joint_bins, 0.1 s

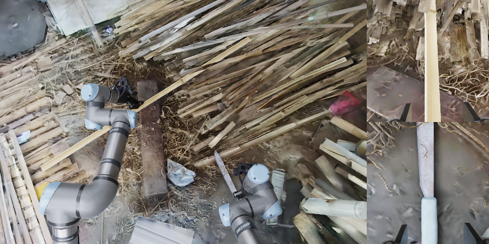R joints -66 -95 -115 -61 90 -5, 488 -231 131, -1 0 -100, 48 -88 0, 67. L joints 92 -43 56 -132 -123 45, 889 322 216, 42 -53 -74, -78 -62 0, 62. Camera 81 2 1591, 45 5 -89, 12 -99 0

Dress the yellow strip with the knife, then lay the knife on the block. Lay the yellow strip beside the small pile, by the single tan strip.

128 128 128 128 128 128 197 128 128 128 128 128 128 179
